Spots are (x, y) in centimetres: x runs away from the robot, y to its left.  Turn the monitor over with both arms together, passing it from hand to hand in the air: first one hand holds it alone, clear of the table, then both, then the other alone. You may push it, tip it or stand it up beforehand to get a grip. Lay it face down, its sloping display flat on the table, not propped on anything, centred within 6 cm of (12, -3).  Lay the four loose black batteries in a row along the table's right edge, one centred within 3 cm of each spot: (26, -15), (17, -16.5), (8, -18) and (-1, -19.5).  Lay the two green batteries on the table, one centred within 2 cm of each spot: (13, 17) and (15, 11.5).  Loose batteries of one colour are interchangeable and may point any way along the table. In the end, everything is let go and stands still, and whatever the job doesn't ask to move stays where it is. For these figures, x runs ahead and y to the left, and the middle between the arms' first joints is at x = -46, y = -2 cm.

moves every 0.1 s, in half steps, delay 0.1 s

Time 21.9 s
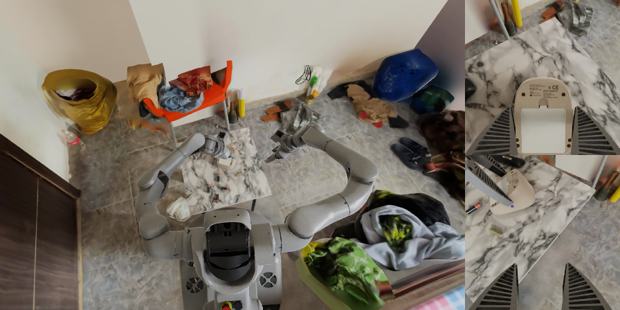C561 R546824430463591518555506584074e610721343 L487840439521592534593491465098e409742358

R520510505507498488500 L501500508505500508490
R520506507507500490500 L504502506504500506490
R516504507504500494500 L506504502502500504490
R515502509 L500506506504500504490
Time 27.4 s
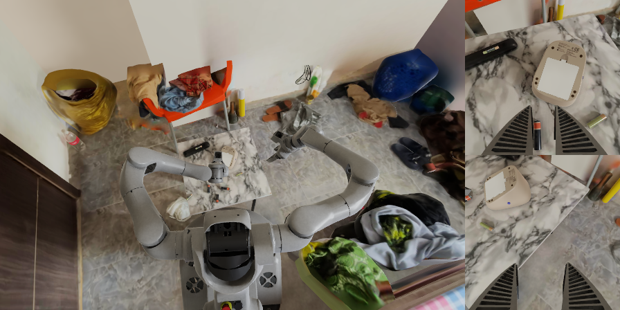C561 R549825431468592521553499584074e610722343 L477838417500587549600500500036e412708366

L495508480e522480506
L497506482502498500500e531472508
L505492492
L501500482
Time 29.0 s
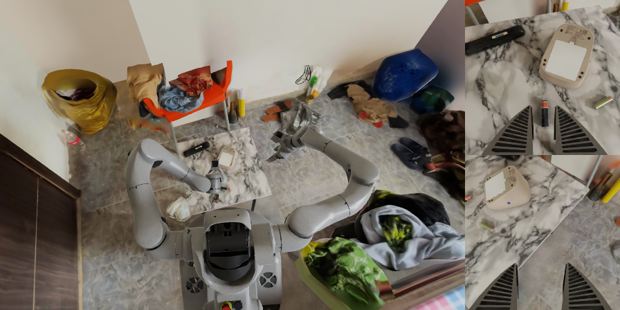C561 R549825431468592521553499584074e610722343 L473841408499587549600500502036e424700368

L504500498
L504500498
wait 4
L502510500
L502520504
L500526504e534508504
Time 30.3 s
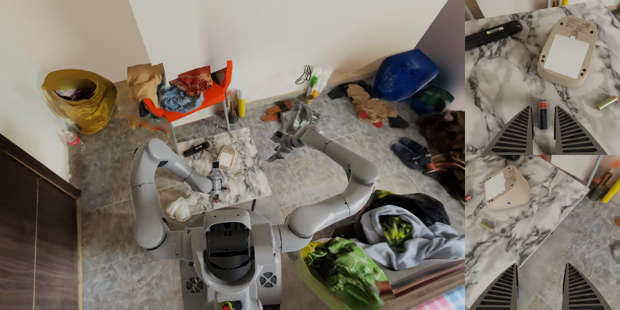C561 R549825431468592521553499584074e610722343 L474846409500587550600499502036e430701369

L500514500e528502502
L498514500e532500500
L504502506
L502502506502500500493
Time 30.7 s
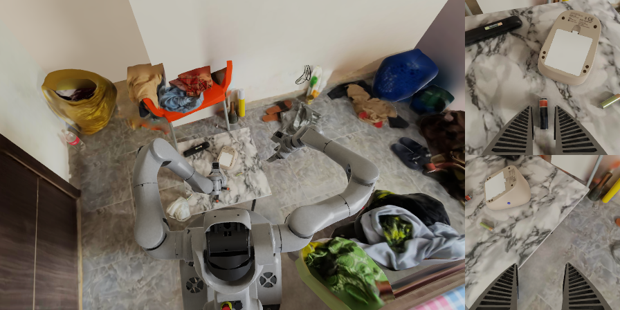C561 R549825431468592521553499584074e610722343 L474848409499587549600499502036e433701369

L498506504502498500493
L498506502500498502491
L498506500500500502495e512498499
L500504498
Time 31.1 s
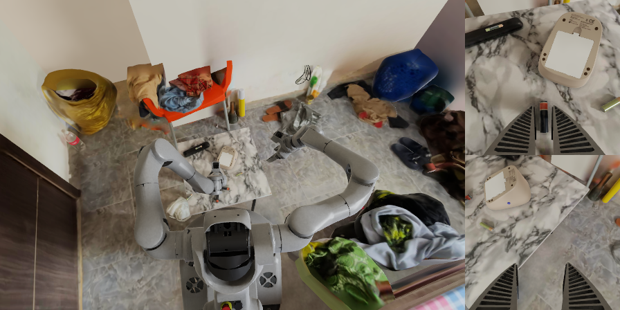C561 R549825431468592521553499584074e610722343 L474849409499587550600500503026e434702369

hold
hold
hold
hold
L500500500500500500475
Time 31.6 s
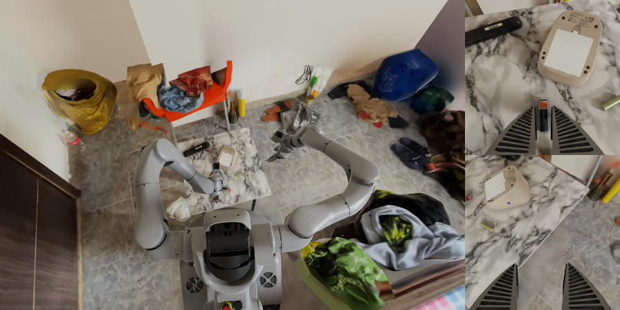C561 R549825431468592521553499584074e610722343 L474849409499587550600500503025e436702369

L500500500500500500475
L500500500500500500489
L500500500500500500489
L500500500500500500489
L500484500
L500470500
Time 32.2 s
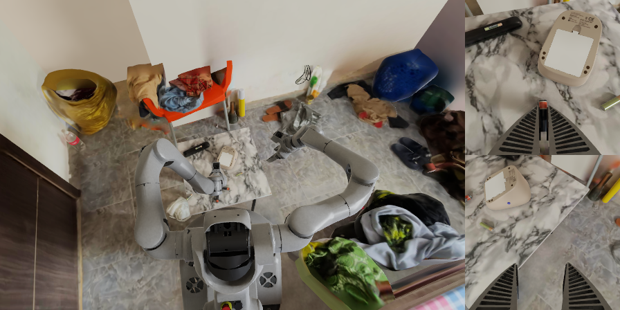C561 R549825431468592521553499584074e610722343 L474849409499587550600500503011e435701369

L500452502
L500442500
L500462502
L498486502
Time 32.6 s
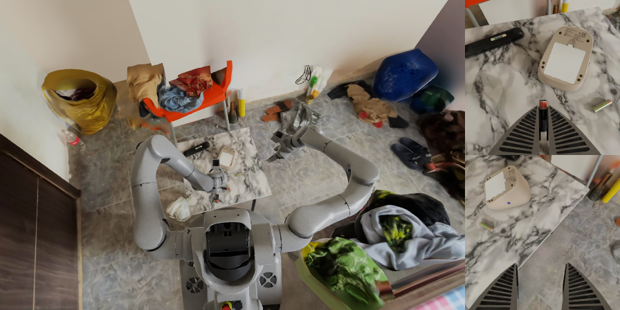C561 R549825431468592521553499584074e610722343 L474840410499587550600500503011e434694368

hold
L498500496
L498502496
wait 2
L514496503498508500490
L529490510498516500490
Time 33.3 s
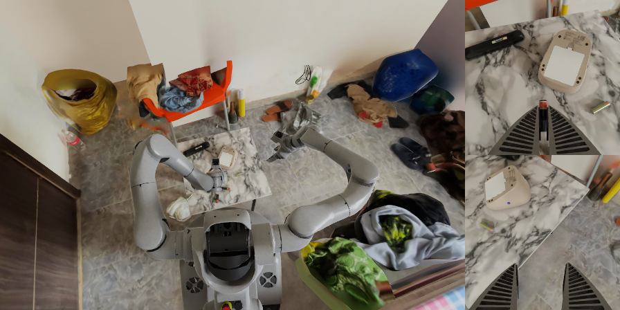C561 R549825431468592521553499584074e610722343 L474839409499587550600500501011e433692368

L550482526502524500490
L566478531502528500490
L552484524502520500490
L552486526502518500490
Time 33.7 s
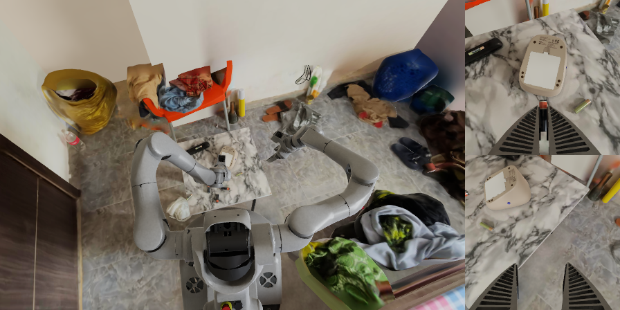C561 R549825431468592521553499584074e610722343 L483837413506587549599500487011e436689367

L564488527500522498490
L572486531502524498490e512500499
L545490521502514500490e506504500
L541500517500514502490
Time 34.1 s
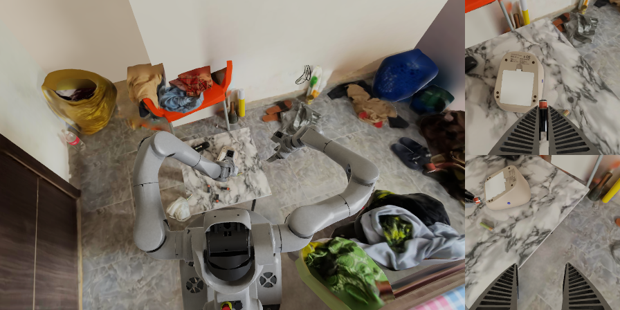C561 R549825431468592521553499584074e610722343 L495834418514587548596499474011e439688366

L559500522500520502490
L572498527500522500490
L547500515500514500490e512514503
L545506515500514500490e510520505
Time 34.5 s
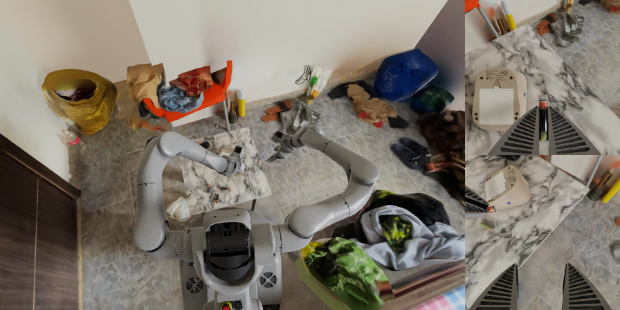C561 R549825431468592521553499584074e610722343 L506833423519587546593500463011e444689366

L555514522500518500490
L568514525500522500490
L545510513500514500490
L537522511500516500490
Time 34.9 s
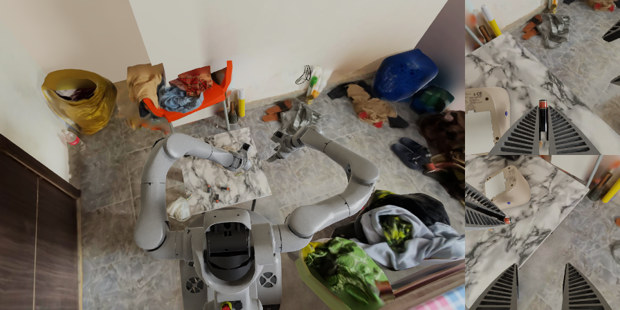C561 R549825431468592521553499584074e610722343 L516835427524587543588500453011e448693366

L541532511500522500490
L535536511500522502490
L522524504500512502490e508530503
L512524501500508500490e498528504
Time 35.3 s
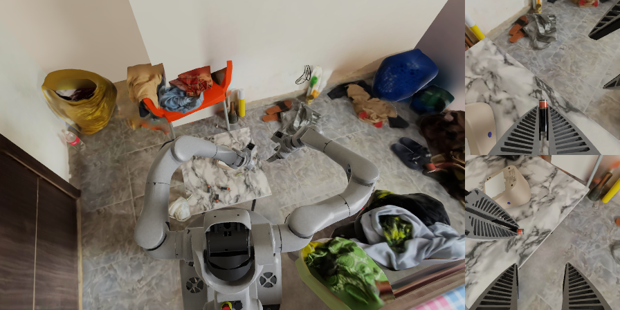C561 R549825431468592521553499584074e610722343 L524840430529587540581500442011e453698366

L506528500500508500490
L504528502500508502490
L506522498500508500490
L504516498
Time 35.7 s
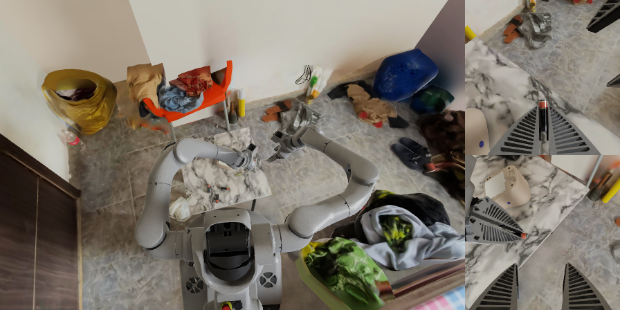C561 R549825431468592521553499584074e610722343 L525844430531587539578500438011e454702367

L502514500
L502512500
L502514500500504502490e492518503
L504514500e492520503
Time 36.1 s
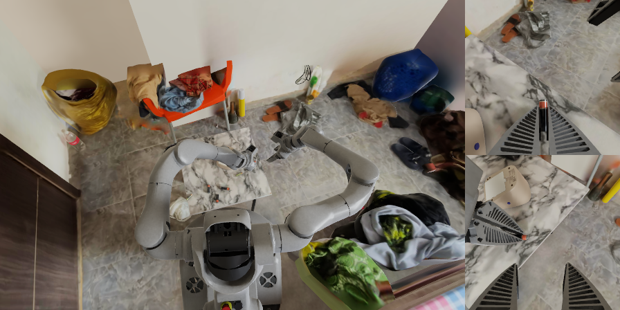C561 R549825431468592521553499584074e610722343 L526846430532587538577499436011e454704367

L496514500
L498510500
L500506502502504500490
L500506500502504500519
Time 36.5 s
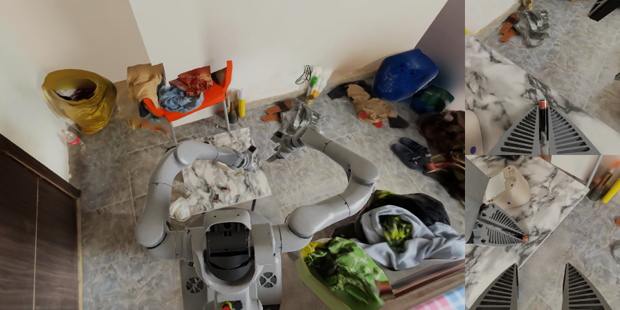C561 R549825431468592521553499584074e610722343 L526848430532587538577500436011e454707367

L500504500500502500519
L500502498500500500516
hold
hold
